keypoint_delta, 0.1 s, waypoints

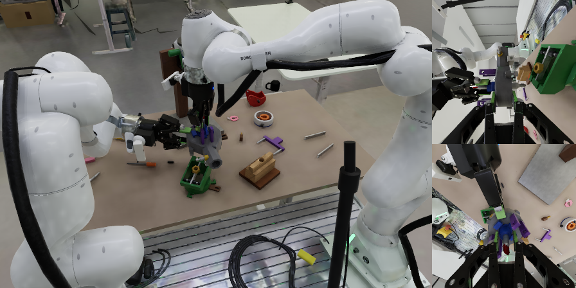R -44 612 781, 0 100 0, 44 0 90, 36. L -91 664 791, 98 1 -21, -1 100 -1, 41. Camera 834, 0 66 75, 100 0 0

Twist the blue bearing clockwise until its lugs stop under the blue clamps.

R500500500515500533483500467 L500500500500460500499540500
